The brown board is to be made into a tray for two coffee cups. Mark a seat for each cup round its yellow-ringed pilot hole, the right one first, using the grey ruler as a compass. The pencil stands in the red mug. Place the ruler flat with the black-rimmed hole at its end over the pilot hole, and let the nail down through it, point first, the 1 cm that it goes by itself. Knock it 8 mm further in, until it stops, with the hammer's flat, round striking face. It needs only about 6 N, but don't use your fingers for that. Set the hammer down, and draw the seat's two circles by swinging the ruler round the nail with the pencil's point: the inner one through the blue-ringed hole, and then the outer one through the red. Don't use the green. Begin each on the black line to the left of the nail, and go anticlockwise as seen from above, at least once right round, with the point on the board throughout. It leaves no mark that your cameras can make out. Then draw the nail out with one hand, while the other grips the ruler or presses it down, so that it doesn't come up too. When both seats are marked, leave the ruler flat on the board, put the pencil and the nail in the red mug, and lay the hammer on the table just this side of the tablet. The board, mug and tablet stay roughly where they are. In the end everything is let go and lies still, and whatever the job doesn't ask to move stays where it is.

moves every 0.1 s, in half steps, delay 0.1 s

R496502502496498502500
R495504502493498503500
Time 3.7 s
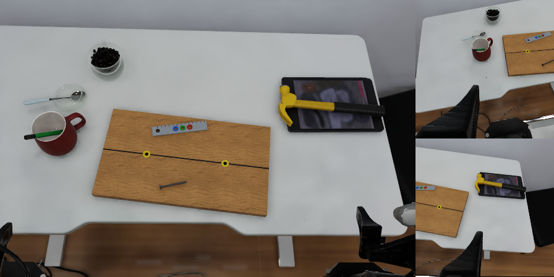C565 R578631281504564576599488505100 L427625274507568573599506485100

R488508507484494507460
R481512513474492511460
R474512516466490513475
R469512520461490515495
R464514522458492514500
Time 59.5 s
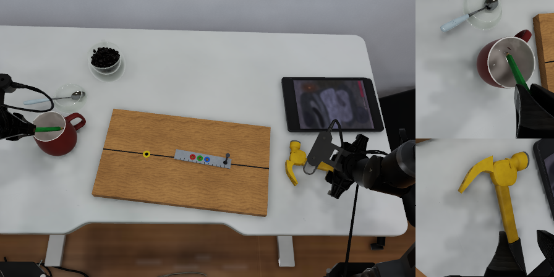C565 R584696323506593537548465581044 L414678334528591531595479477009

R483484512494546522500 L507440486500486520492
R483484512494544522500 L505442487503484521492
R481484513493544525500 L504442485504484520492
R481484513493544525500 L507446486508484518492
R481484513493546525500 L511448484512484517492
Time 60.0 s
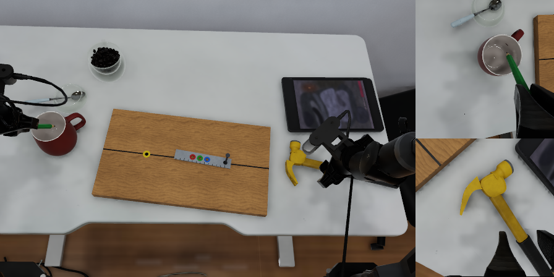C565 R581693323502596529577480561044 L416666330512594531599492487009

R481484511493544523500 L531460486510494513492
R481484513493544525500 L550470489508502509492
R483486512494540522500 L569484494507512506492
R483486512495536519500 L581492495503518503492
R486488513496530517500 L582496499503522501492
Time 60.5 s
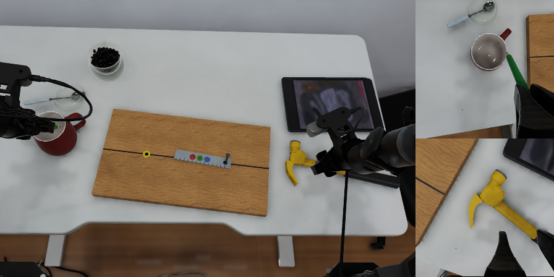C565 R579690323495597523593495538044 L427662327507595532599498483009

R486488513496528517500 L583500500502524499492
R486488513496528517500 L585504500500526500492
R486488513496530517500 L588506501498526501492
R490490513497522512500 L562502506500518500492
R492490512497522512500 L563504505500518500492
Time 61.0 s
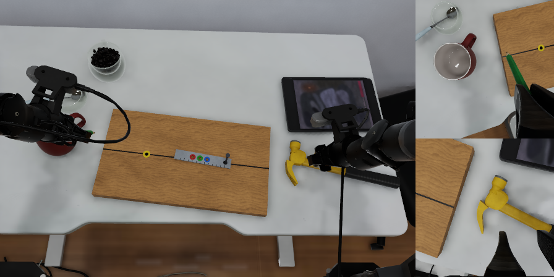C565 R576689324490597520597505523044 L443663326512595529595498468009

R492488512497524512500 L571506502500520500492
R492488512496526515500 L585508500498524501492
R495490513499522512500 L564504500500518500492
R493490514497522512500 L564506500500518500492
R492488512497524512500 L572508499500518500492
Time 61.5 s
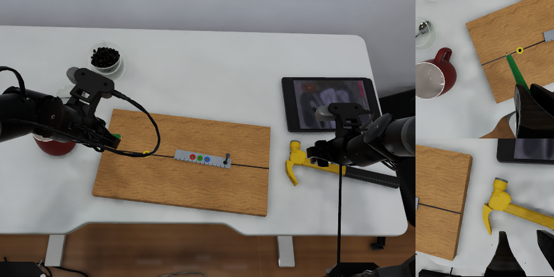C565 R575688324486597518599513509044 L456665325515596525589498455009

R490486513494528516500 L586508497500522500492
R494490511497522512500 L565504498500516500492
R493490514497522512500 L565506498501516502492
R493490514496522515500 L571508497501516502492
R491488515496526515500 L585510495500518500492
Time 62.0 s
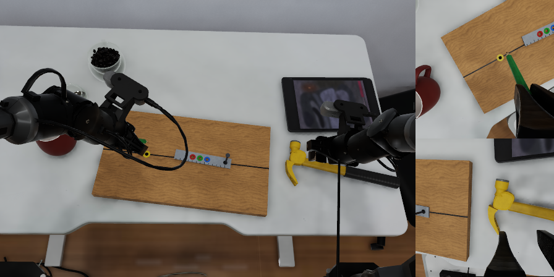C565 R574687324480597516598521493044 L472668324517596522582499443009

R492490512497520512500 L563506499502514499492
R491490510495522513500 L564506496502514499492
R492490512494522516500 L572506495502514499492
R490488513492526517500 L587508494502516499492
R492492512495520513500 L566506495502512499492
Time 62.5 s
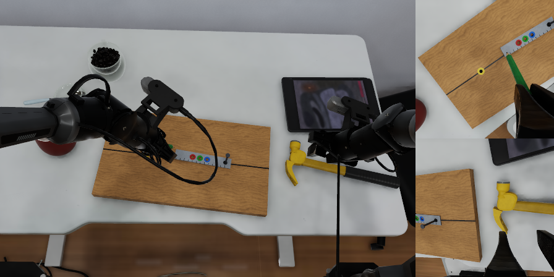C565 R572685325475596515594528480044 L485670323519596520576499435009

R491492510495522513500 L556510493504510498492
R493492510493522514500 L551514491504508498492
R491492510491524515500 L552514490504510498492
R493494510493520514500 L549508496505508496492
R491496510493520514500 L539508500505506496492
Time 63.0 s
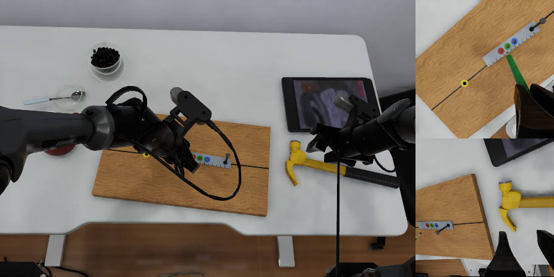C565 R571684325469594514588534466044 L495674320519596519571500430009

R491496508491522515500 L531508502505504496492
R491494508491522515500 L527510501505504496492
R491496508491520515500 L522506501505504496492
R489494509488524518500 L519504505505502496492
R487492510484530524500 L516504506504502494492
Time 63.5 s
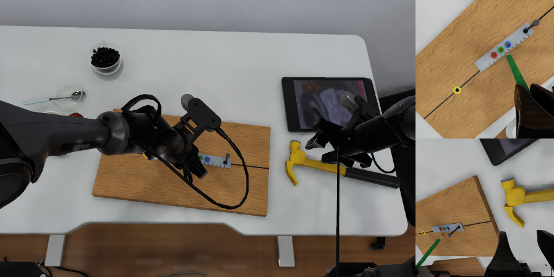C565 R570683326462592513578539451044 L499677319519596518569500428009

R487490510484532524500 L514500507504500494492
R487490510484532524500 L514496507504502494492
R489494509488524518500 L511494506
R491496508491518515500 L510494507
R492498508495510509500 L510494507
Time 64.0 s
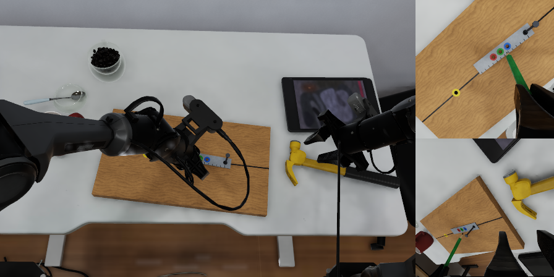C565 R568681326454588512564543436044 L499678319519596519569500428009

R495498509496506506500 L510494507
R497500508498504505500 L507494506
R497500508 L506496504
R497500508 L503498503
R497500508
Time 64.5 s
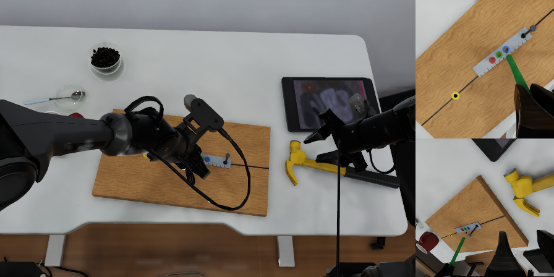C565 R568681326452587512560543433044 L500678320521596520569500427009

R498500505
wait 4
L500502500
L500506500
L501510502
L503514503
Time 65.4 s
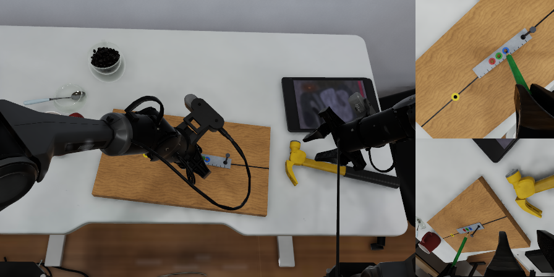C565 R567681327451586512559543432044 L501678320522596520569500427009

L504514505
L504512505
L502510505
L502508504
L502506504
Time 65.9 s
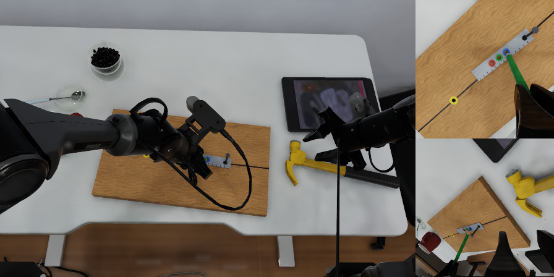C565 R567681327451586512559543432044 L502681321522596520569499427009

hold
hold
hold
hold
L496504500503498501492
L495508498
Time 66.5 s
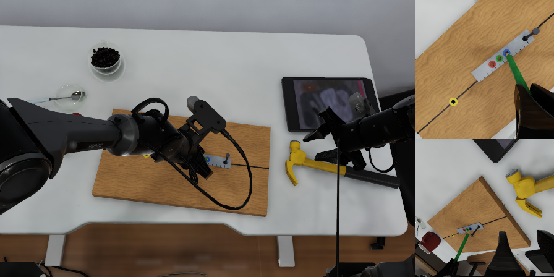C565 R567681327451586512559543432044 L502681321522595520569500427009

L495508498
L493510494
L491510484
L487510475499504503492
L490510463497506503492
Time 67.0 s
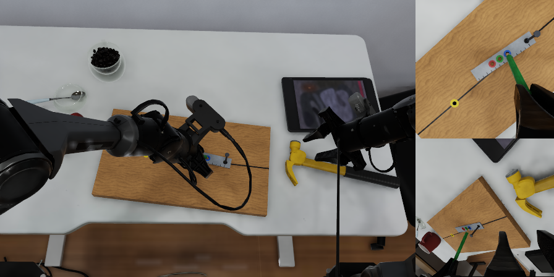C565 R567681327451586512559543432044 L501682321522595522570500428009

L497506453497510503492
L504508444498512505492
L507508442498514505492
L513508446498514505492
L521508449498516505492
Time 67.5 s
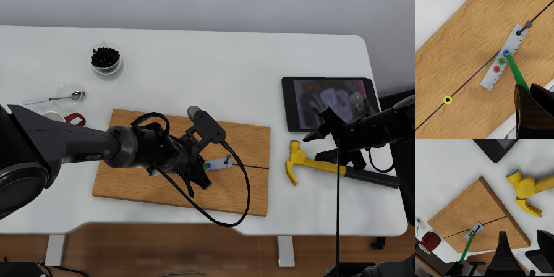C565 R567681327451586512559543432044 L502682316523595521566501425009

L532508453497516503492
L540508456497518503492
L547508464497518503492
L551510473498514501492
L553510486498510501492
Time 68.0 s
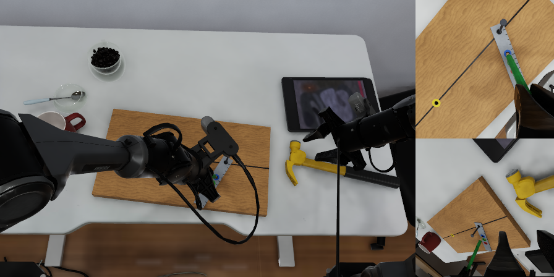C565 R567681327451586512559543432044 L508681310523596518560501420009

L550510495500508500492
L543508507
L534508513
L528508518496500506492
L524506520496500506492
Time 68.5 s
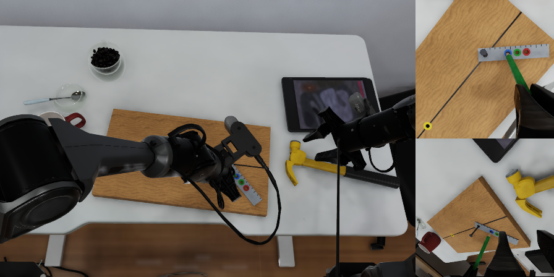C565 R567681327451586512559543432044 L519682312526595519557501418009

L518506525496498506492
L512506527496496506492
L504506533496494506492
L500506535497494503492
L492506536497492503492
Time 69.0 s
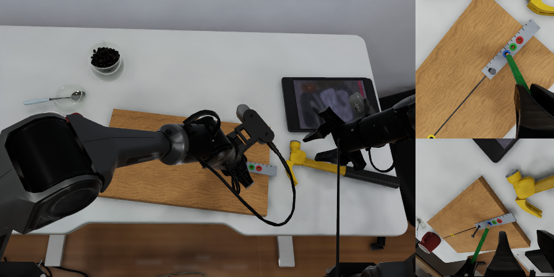C565 R567681327451586512559543432044 L524681319525595519559501419009

L487506536497492503492
L483504536497492503492
L478504534497492503492
L472504530497490503492
L467502530499490503492
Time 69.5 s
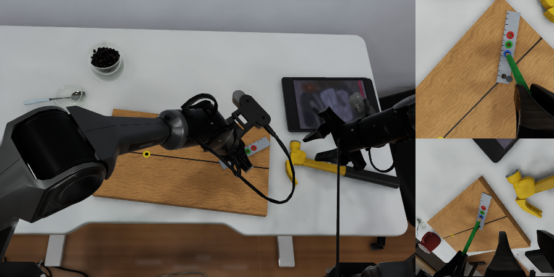C565 R567681327451586512559543432044 L522681326523595519563501422009

L460504524499490503492
L453504523499490503492
L445504518499490503492
L441504511497490503492
L443504499497492503492
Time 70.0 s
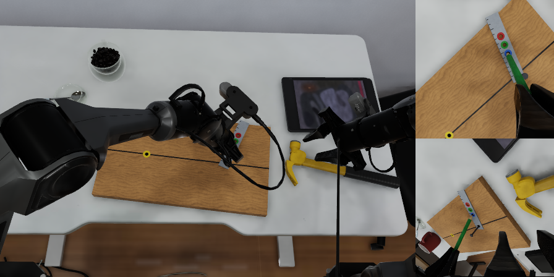C565 R567681327451586512559543432044 L515681331522595521568500427009

L443506490497492503492
L445506480497494503492
L447506475498496505492
L452506466
L454506461
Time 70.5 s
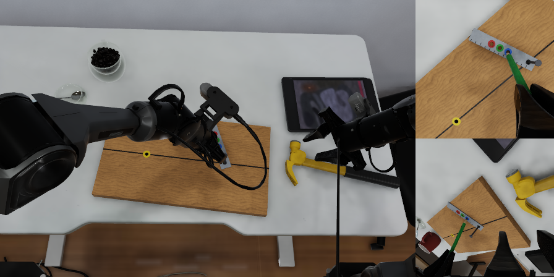C565 R567681327451586512559543432044 L508682329522595522570500429009

L460506454495502504492
L465506450495504504492
L473506449496506506492
L480506450498508505492
L487504460497506503492
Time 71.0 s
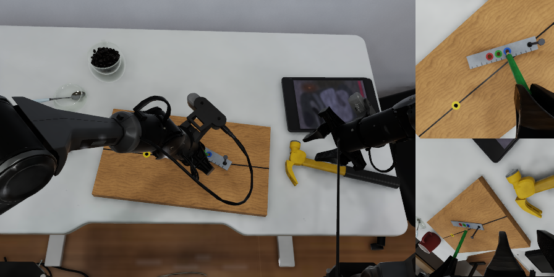C565 R567681327451586512559543432044 L502682322522595521569500428009

L489504465497506503492
L492504466495504504492
L493504470496504506492
L493504475496504506492
L493504479496502506492
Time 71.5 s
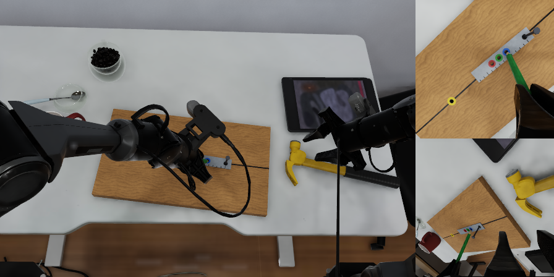C565 R567681327451586512559543432044 L502682319522595521568500427009

L490502483496502506492
L490502483496502506492
L489502485496502506492
L491500489
L490498493
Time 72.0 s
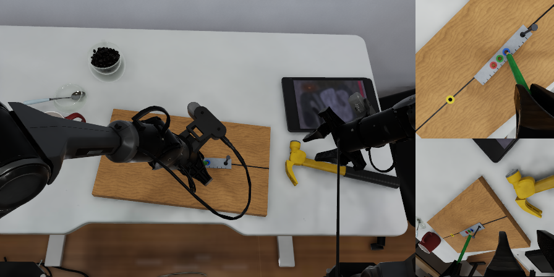C565 R567681327451586512559543432044 L502682318521596520568501426009

L491488495
L494478496
L496482495
L499486498
L501490502
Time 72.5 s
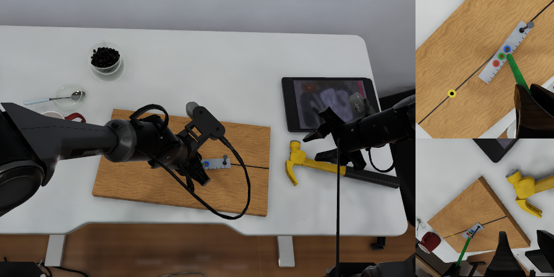C565 R567681327451586512559543432044 L500680317519596519567501426009

L503492503
L503490503
L503490503
L503492503
L503496501
L501498502
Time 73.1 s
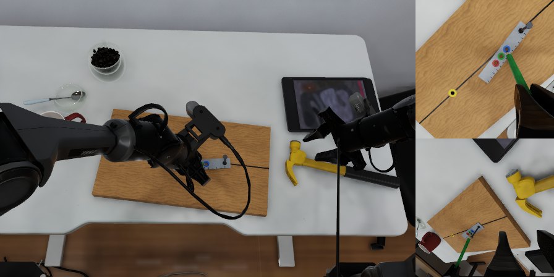C565 R567681327451586512559543432044 L500679317519596519567501426009

hold
L496498500
L489498500499498498492
L477496497499496498492
L463498495500492500492
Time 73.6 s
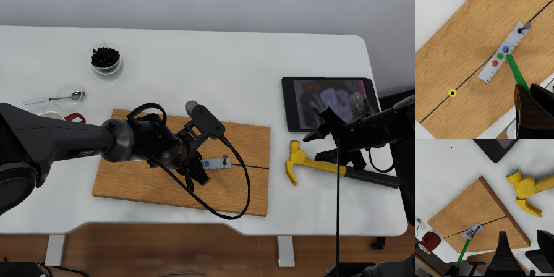C565 R567681327451586512559543432044 L500678317520596519567501426009

L459496496502492499492
L461496500501492497492
L470498502503494497492
L479504507503496497492
L485510506
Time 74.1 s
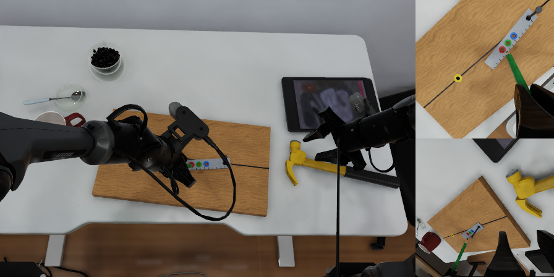C565 R567681327451586512559543432044 L492678315519596519570500429009

L493514510
L500516509
L502516510
L501520508
L501520508
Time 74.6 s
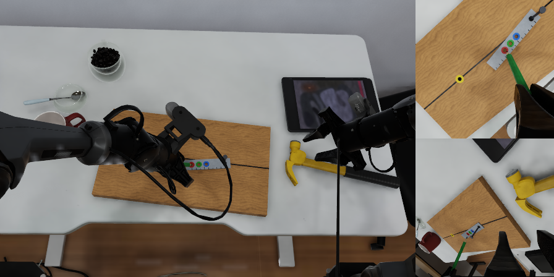C565 R567681327451586512559543432044 L492679316520596520570500429009

L502518510
L502514510
L502510510
L501510508
L501508508
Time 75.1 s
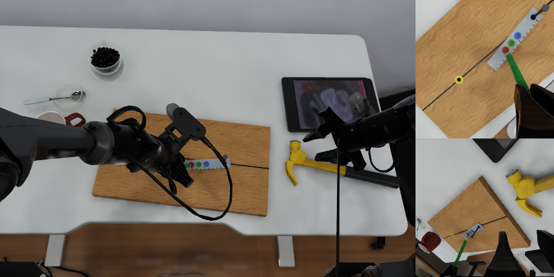C565 R567681327451586512559543432044 L492680316520596520571500429009

L501508506
L499504503
hold
hold
hold
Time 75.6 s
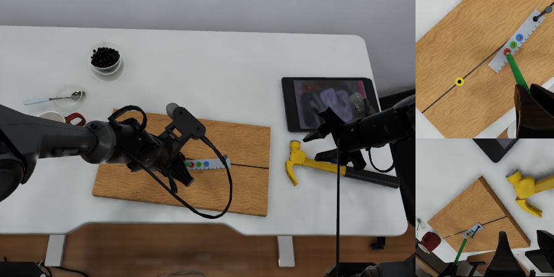C565 R567681327451586512559543432044 L492681317520596520571500430009

hold
L500502500
L500504500
L500504504
L500502511
L500502515
L499500518
L498500516
L500500515
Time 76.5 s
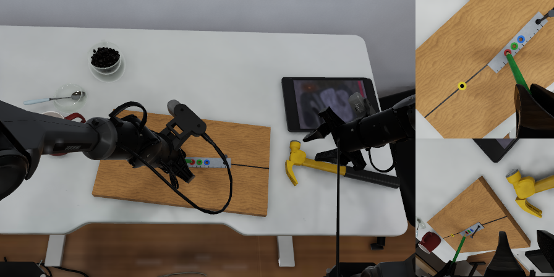C565 R567681327451586512559543432044 L493681320521596521570500429009

L499502507
hold
L497502497
L498502496
L498502496
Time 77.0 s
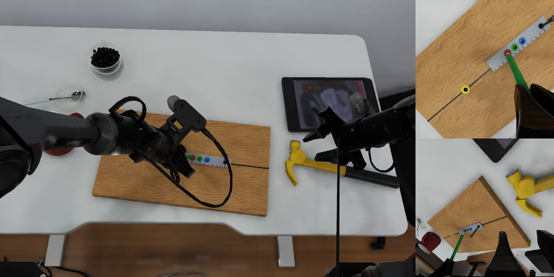C565 R567681327451586512559543432044 L493681322521595521571500429009

L498502496
L498500496
hold
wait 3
L498502496499494503492
L500504496497492503492
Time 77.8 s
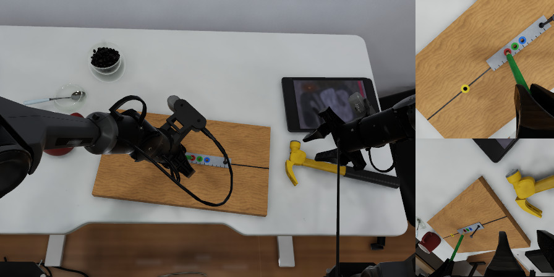C565 R567681327451586512559543432044 L493681322520596520571500430009

L500506496499492503492
L498506496
L496508482499502503492
L493508470
L497508449498510501492
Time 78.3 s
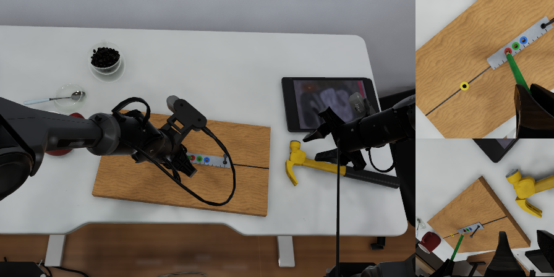C565 R567681327451586512559543432044 L493681321519596521574500432009

L500508430499516503492
L508510424497520503492
L517510425497520503492
L528510431497522503492
L535510436499522503492
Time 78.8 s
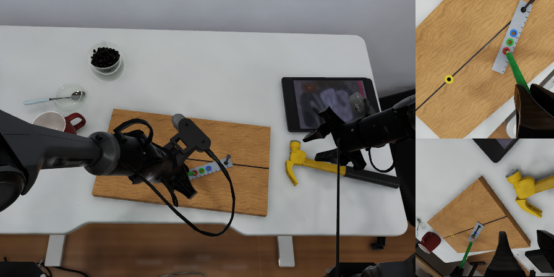C565 R567681327451586512559543432044 L495682310520596518567500426009

L548510444499522503492
L556510449499524503492
L563508464499520503492
L565510474499518503492
L570510485498516501492
